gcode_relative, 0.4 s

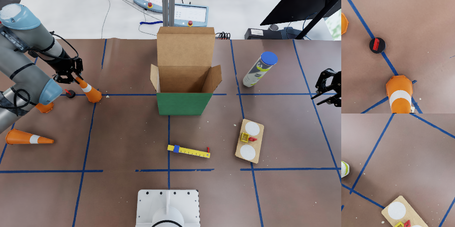R 410 -507 322, 0 -1 -100, -87 -49 0, 22. L 591 395 174, 1 0 -100, 84 -55 1, 22. Camera 188 -8 796, 35 -1 -94, -2 -100 1

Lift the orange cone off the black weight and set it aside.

T1 G91 G1 X0.0 Y0.0 Z0.0 A0.0 B0.0 C0.0 S21.0
T2 G91 G1 X-0.9 Y-0.1 Z0.6 A0.0 B0.0 C0.0 S43.6
